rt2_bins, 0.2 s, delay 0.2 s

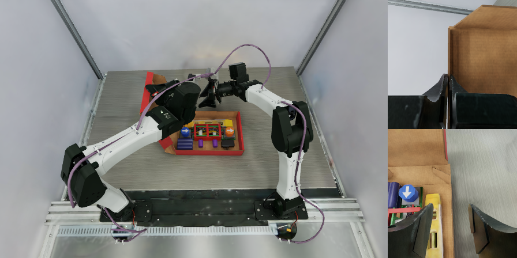R 449 -5 148, 6 95 -30, 100 -7 -1, 48. L 361 176 328, 86 50 -12, -1 -21 -98, 2. Camera -112 24 853, 50 1 -87, -1 -100 -2

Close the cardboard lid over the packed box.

0 128 128 128 128 128 128 125 128 128 128 127 128 128 255
